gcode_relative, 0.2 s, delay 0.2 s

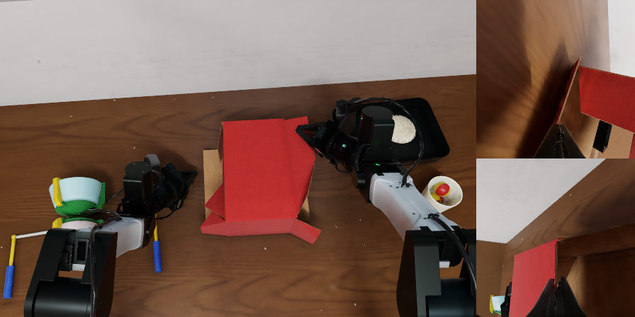R 517 -166 165, 68 63 -38, 0 -52 -86, 2. L 487 91 45, 65 -60 -47, 33 -33 88, 0. Camera 69 3 896, 47 -3 -88, -8 -100 -1

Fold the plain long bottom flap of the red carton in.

T1 G91 G1 X-1.1 Y2.2 Z0.1 A0.0 B-0.1 C0.5 S0.0
T2 G91 G1 X-1.1 Y0.1 Z-6.4 A0.0 B0.3 C0.0 S0.0
